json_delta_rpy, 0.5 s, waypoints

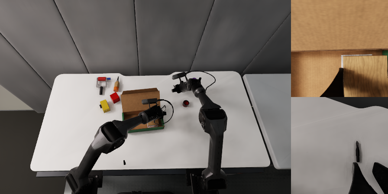R 565 -220 55, 47 18 -87, 36 -93 0, 28. L 372 -44 53, 35 4 -94, 12 -99 0, 63. Camera -46 5 1025, 49 -1 -87, 0 -100 1

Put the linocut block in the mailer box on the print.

{"right": {"position": {"x": 0.0, "y": -0.1, "z": 0.1}}, "left": {"position": {"x": 0.1, "y": -0.3, "z": -26.0}, "rotation": {"roll": 0.5, "pitch": -0.2, "yaw": 0.5}, "grip": 0.52}}
